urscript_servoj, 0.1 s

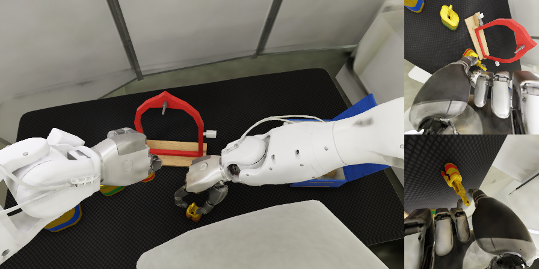R joints 107 -22 -52 97 -72 -17 17, 326 38 92, -39 32 -86, -64 -77 0, 27, tips -44 -78 199, -39 -110 198, -20 -77 99, -1 -80 93, 17 -86 82. L joints 147 -53 -58 119 -137 -12 18, 418 131 266, 56 0 -83, 11 -99 7, 15, tips -42 85 194, -42 109 194, -21 76 101, -1 78 95, 16 83 83. Camera 176 45 780, 46 -11 -88, -23 -97 0
servoj([1.8752, -0.3926, -0.9015, 1.6986, -1.2652, -0.2903, 0.2929]) # right
rq_move(183) # right
set_thumb([-0.044, -0.078, 0.199]) # right
set_index([-0.039, -0.110, 0.198]) # right
set_middle([-0.020, -0.077, 0.099]) # right
set_ring([-0.001, -0.080, 0.093]) # right
set_little([0.017, -0.086, 0.082]) # right
servoj([2.5705, -0.9177, -1.0062, 2.0835, -2.3961, -0.2180, 0.3196]) # left
rq_move(214) # left
set_thumb([-0.042, 0.085, 0.194]) # left
set_index([-0.042, 0.109, 0.194]) # left
set_middle([-0.021, 0.076, 0.101]) # left
set_ring([-0.001, 0.078, 0.095]) # left
set_little([0.016, 0.083, 0.083]) # left

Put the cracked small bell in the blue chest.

rq_move(184) # right
rq_move(255) # left
